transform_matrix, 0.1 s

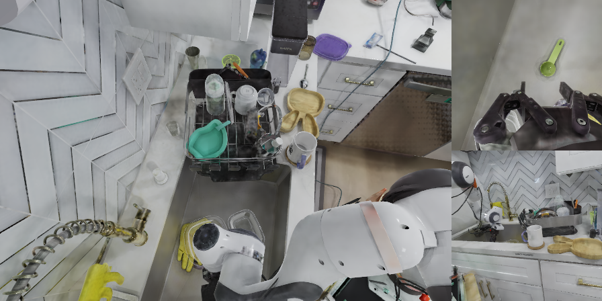R 336 446 -127, -35 7 -93, 51 85 -13, 66. Camera 379 423 765, 35 -29 -89, -65 -76 0
matrix: -0.786 0.508 -0.351 0.336 0.519 0.852 0.071 0.446 0.335 -0.126 -0.934 -0.127; gripper: 0.066

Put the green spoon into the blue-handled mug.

matrix: -0.675 0.696 -0.245 0.331 0.683 0.715 0.150 0.453 0.280 -0.065 -0.958 -0.135
